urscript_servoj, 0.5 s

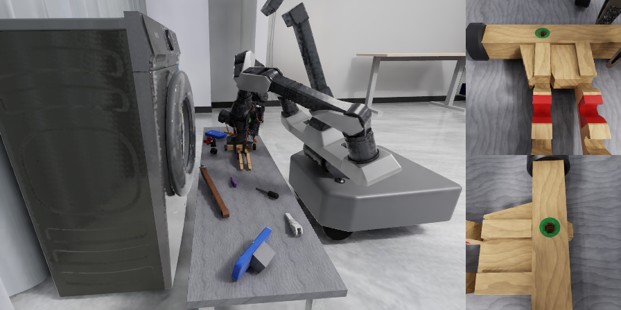R joints 36 128 -15 -60 -16 32, 212 -183 326, 27 10 -96, -5 -99 -12, 39. L joints -50 144 -97 11 -1 49, 278 -84 332, -4 -40 -91, -100 6 1, 23. Camera 451 1023 770, -12 -92 -37, -99 13 -1
servoj([0.6234, 2.2311, -0.2607, -1.0452, -0.2793, 0.5633]) # right
rq_move(143) # right
servoj([-0.8797, 2.5189, -1.6990, 0.1887, -0.0259, 0.8510]) # left
rq_move(189) # left

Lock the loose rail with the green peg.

servoj([0.6668, 1.9949, -0.4951, -0.3834, -0.4192, 1.1343]) # right
rq_move(168) # right
servoj([-0.7827, 2.2921, -1.5433, 0.2734, 0.0000, 0.6997]) # left
rq_move(187) # left
